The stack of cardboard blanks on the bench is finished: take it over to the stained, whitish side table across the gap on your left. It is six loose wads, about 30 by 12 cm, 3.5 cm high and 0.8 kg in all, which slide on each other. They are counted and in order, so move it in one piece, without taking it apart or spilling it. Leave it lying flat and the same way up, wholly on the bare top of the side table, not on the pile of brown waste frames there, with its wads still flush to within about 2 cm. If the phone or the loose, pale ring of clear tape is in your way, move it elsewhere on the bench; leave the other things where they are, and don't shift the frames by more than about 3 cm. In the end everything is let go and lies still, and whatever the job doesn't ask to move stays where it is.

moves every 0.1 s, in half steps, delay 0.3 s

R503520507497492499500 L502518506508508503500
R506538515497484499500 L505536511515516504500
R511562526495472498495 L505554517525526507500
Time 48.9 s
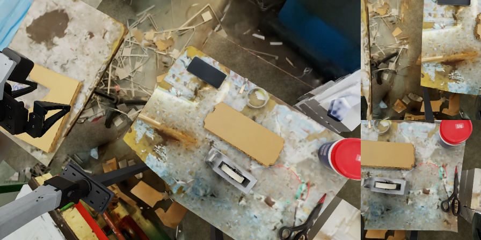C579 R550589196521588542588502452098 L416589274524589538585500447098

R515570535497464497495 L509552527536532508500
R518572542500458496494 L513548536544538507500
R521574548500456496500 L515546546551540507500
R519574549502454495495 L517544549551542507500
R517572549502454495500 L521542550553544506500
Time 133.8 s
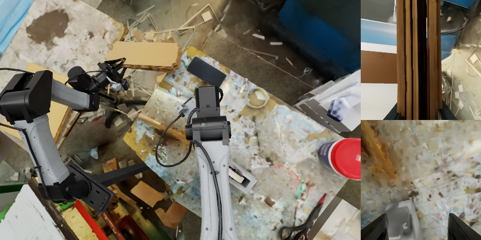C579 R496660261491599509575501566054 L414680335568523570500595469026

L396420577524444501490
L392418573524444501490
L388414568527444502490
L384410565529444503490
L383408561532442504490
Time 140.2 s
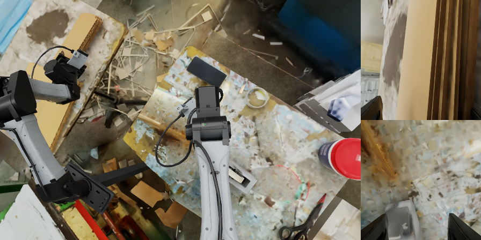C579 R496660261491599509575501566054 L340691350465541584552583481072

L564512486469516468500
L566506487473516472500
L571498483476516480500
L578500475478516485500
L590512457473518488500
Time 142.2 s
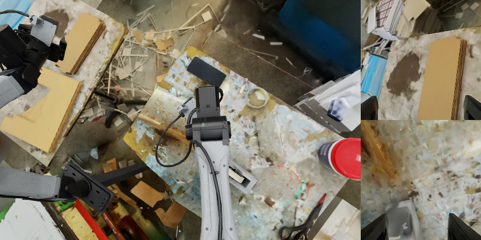C579 R496660261491599509575501566054 L367634342482551584574563478079

L533566455460514504500
L535560459462514503500
L531556461465514504500
L524550464468512503500
L514546466472508501500
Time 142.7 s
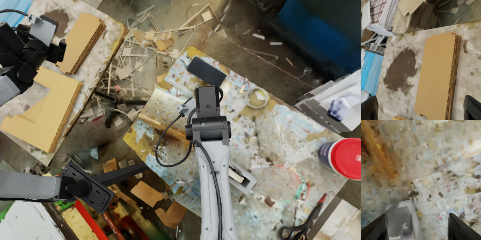C579 R496660261491599509575501566054 L369634340482556581575561474079

L506540469476504499500
L506532473481502497500
L507526480486502497500
L504518485490502498500
L502512490493500499500
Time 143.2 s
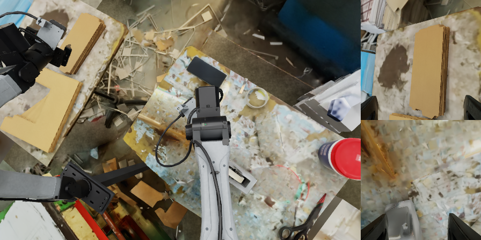C579 R496660261491599509575501566054 L371638338484563576572560465078

L502506495
hold
hold
L499496503
L499496503
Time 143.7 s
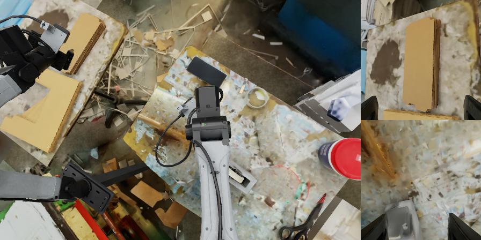C579 R496660261491599509575501566054 L372641335486567572572558461078

L499496503
L499496503
L497496503
L496496502
L496496502
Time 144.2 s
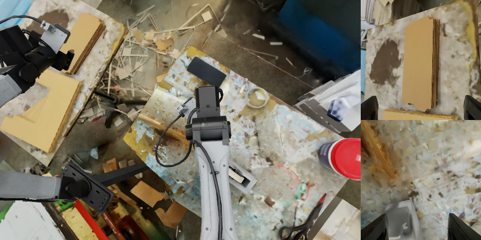C579 R496660261491599509575501566054 L372641335486568572572557460078

hold
hold
hold
hold
hold
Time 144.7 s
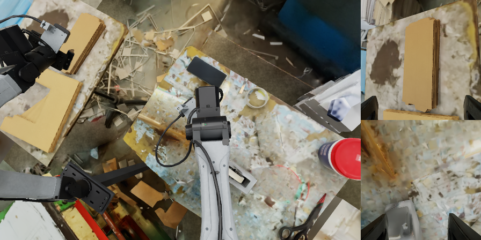C579 R496660261491599509575501566054 L372641335486567572572558461078

hold
hold
hold
hold
hold
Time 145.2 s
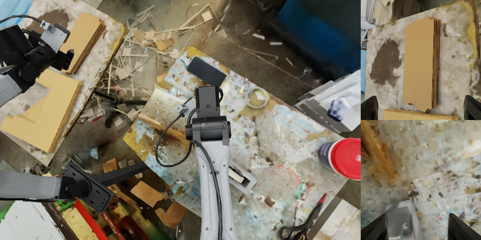C579 R496660261491599509575501566054 L372641335485567572572558461078

done
